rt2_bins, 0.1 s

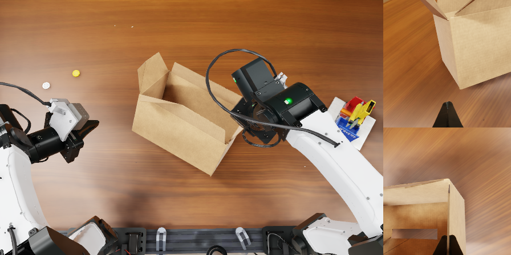R 272 -101 180, 25 6 -97, -64 -74 -22, 3. L 261 257 191, 52 -66 -54, -78 -62 1, 0. Camera 29 37 896, 30 -1 -95, -1 -100 0

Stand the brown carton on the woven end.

0 128 128 127 122 118 138 255 128 128 128 128 128 128 255
